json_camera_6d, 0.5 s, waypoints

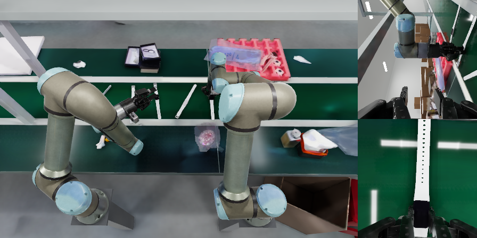R 197 -135 1319, 1 51 86, -100 0 1, 23. L -123 -129 1070, 81 -51 29, 0 51 86, 44. Camera 1083, -1 -51 -86
{"right": {"position": [0.197, -0.135, 1.319], "rotation": [-0.010, 0.860, -0.510, -1.000, -0.004, 0.013], "gripper": 0.023}, "left": {"position": [-0.123, -0.129, 1.070], "rotation": [0.586, 0.699, -0.411, 0.003, 0.506, 0.863], "gripper": 0.044}}

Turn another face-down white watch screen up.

{"right": {"position": [0.197, -0.133, 1.320], "rotation": [-0.010, 0.856, -0.517, -1.000, -0.004, 0.013], "gripper": 0.050}, "left": {"position": [-0.123, -0.129, 1.070], "rotation": [0.587, 0.698, -0.411, 0.003, 0.506, 0.862], "gripper": 0.044}}
